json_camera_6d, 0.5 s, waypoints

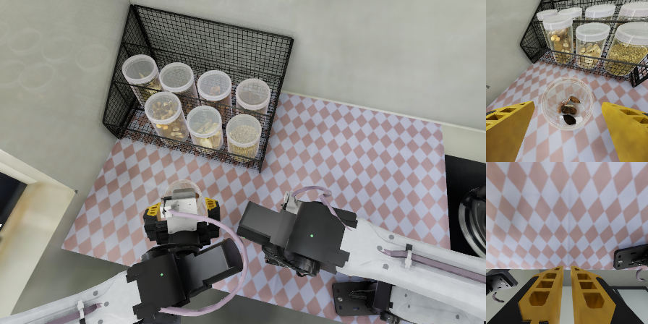R 90 190 560, 0 40 92, 98 19 -8, 8. L -130 95 580, -19 -61 77, 98 -9 17, 93. Camera 694, 1 -39 -92
{"right": {"position": [0.090, 0.190, 0.560], "rotation": [0.211, -0.894, 0.394, 0.977, 0.195, -0.082], "gripper": 0.008}, "left": {"position": [-0.130, 0.095, 0.580], "rotation": [0.035, -0.790, -0.612, 0.982, -0.088, 0.169], "gripper": 0.093}}

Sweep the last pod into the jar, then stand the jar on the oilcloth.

{"right": {"position": [0.090, 0.190, 0.560], "rotation": [0.215, -0.894, 0.393, 0.977, 0.201, -0.076], "gripper": 0.007}, "left": {"position": [-0.122, 0.110, 0.534], "rotation": [-0.055, -0.765, -0.642, 0.987, -0.140, 0.082], "gripper": 0.094}}
